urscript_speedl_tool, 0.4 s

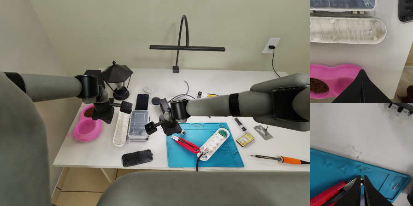R 69 618 387, -1 100 1, -33 -2 94, 4. L -192 525 387, 0 100 0, 2 0 -100, 0. Base. Camera 658, 1 73 69, 100 -1 0

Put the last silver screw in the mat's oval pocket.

speedl(in_tool([-0.031, -0.001, -0.057, 0.01, 0.01, 0.10]), a=5) # right
rq_move(255) # right
speedl(in_tool([0.000, 0.000, 0.000, 0.00, 0.00, 0.00]), a=5) # left
rq_move(255) # left
set_base([0.000, 0.000, 0.000])
